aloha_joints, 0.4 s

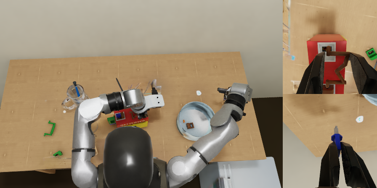R joints -98 -70 126 61 -69 -55 -31, 311 -396 152, 34 -8 -94, 25 97 1, 6. L joints -110 20 -82 14 -84 74 -16, 258 -53 146, 4 -21 -98, -99 -16 -1, 33. Camera -42 -15 1046, 39 -3 -92, -4 -100 1
[-1.913, 0.346, -1.435, 0.240, -1.471, 1.291, -0.279, 0.40, -1.712, -1.229, 2.207, 1.073, -1.204, -0.968, -0.545, 0.07]

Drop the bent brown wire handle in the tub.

[-1.685, 0.288, -1.251, 0.152, -1.539, 0.989, 0.064, 0.00, -1.712, -1.229, 2.207, 1.073, -1.204, -0.968, -0.545, 0.00]
